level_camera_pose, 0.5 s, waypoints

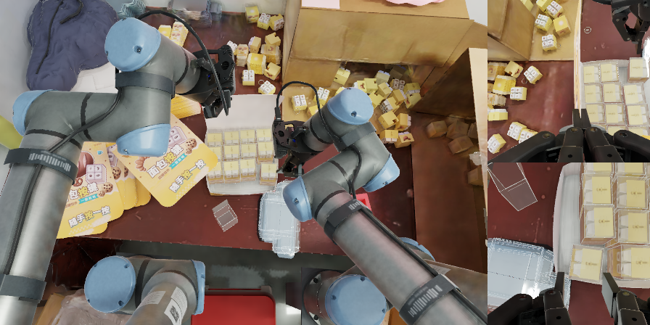R 107 802 306, -34 94 -2, -8 0 100, 37. L -35 628 403, 41 87 28, 5 28 -96, 1. Camera 968, 1 93 36, 100 -1 0
R527700327466594498492500600037 L491657351541587528505528404001

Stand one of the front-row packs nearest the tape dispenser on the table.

R524707328466594499497500600057 L492657351541587528506528404000
